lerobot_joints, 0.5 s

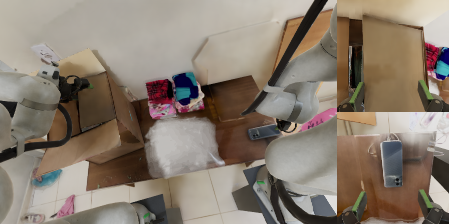R joints -26 11 1 -171 13 182 60, 259 -449 165, 0 0 -100, -99 11 0, 90. L joints 0 -8 12 -139 -41 151 35, 559 374 442, 46 -26 -85, 10 -94 34, 91. Camera -8 2 1003, 51 4 -86, -24 -95 -18
{"right_j1.pos": -26.4, "right_j2.pos": 11.0, "right_j3.pos": 1.5, "right_j4.pos": -170.8, "right_j5.pos": 12.6, "right_j6.pos": 182.0, "right_j7.pos": 60.2, "right_grip.pos": 99, "left_j1.pos": -0.3, "left_j2.pos": -7.7, "left_j3.pos": 11.5, "left_j4.pos": -139.2, "left_j5.pos": -40.8, "left_j6.pos": 151.1, "left_j7.pos": 35.3, "left_grip.pos": 100}

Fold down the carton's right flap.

{"right_j1.pos": -26.4, "right_j2.pos": 11.0, "right_j3.pos": 1.5, "right_j4.pos": -170.8, "right_j5.pos": 12.6, "right_j6.pos": 182.0, "right_j7.pos": 60.2, "right_grip.pos": 99, "left_j1.pos": -0.3, "left_j2.pos": -10.5, "left_j3.pos": 8.8, "left_j4.pos": -136.7, "left_j5.pos": -32.6, "left_j6.pos": 146.8, "left_j7.pos": 24.1, "left_grip.pos": 100}
